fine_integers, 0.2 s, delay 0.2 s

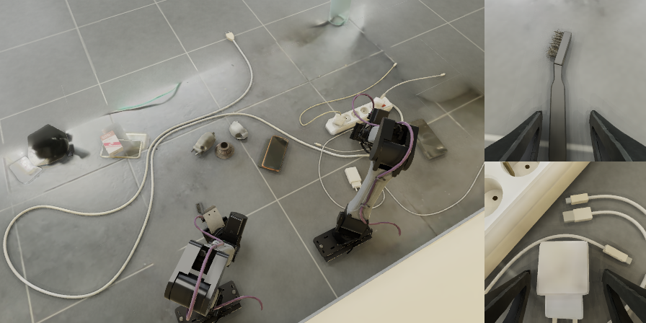R 311 -590 19, 38 -47 -80, -78 -63 0, 70. L 235 136 16, 68 9 -73, 13 -99 0, 45. Camera -93 178 1090, 43 -20 -88, -43 -90 0
31071,-58963,1899,24775,-11895,8259,6992,23475,13574,1563,-28694,-1868,-11433,4486

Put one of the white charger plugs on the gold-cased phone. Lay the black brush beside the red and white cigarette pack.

31110,-58964,1868,24790,-11869,8285,6876,23236,14201,1389,-28492,-1927,-11417,4444
